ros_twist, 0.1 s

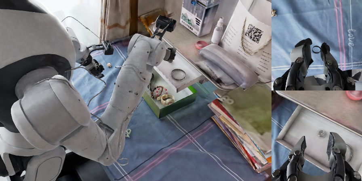R 496 -27 273, 69 37 -62, 47 -88 0, 47. L 281 158 111, 43 -8 -90, -16 -99 1, 17. Camera -24 -572 920, 37 53 -77, 83 -56 1

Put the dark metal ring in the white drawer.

right_twist: {linear: {x: -0.081, y: -0.012, z: 0.012}, angular: {x: 0.01, y: 0.01, z: -0.02}}
right_gripper: {position: 0.047}
left_twist: {linear: {x: 0.060, y: -0.022, z: 0.116}, angular: {x: -0.08, y: -0.26, z: -0.04}}
left_gripper: {position: 0.000}
